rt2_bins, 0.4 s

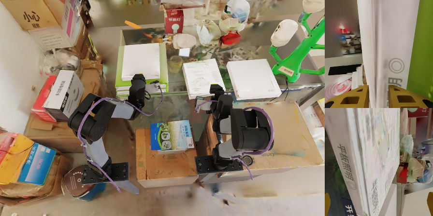R 331 -276 71, 93 4 -38, 38 -6 92, 92. L 434 76 128, 97 -4 -23, -23 1 -97, 14. Camera -168 -7 896, 47 -2 -88, -8 -100 -2

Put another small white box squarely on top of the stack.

0 132 128 102 122 136 130 0 128 128 127 127 128 128 217
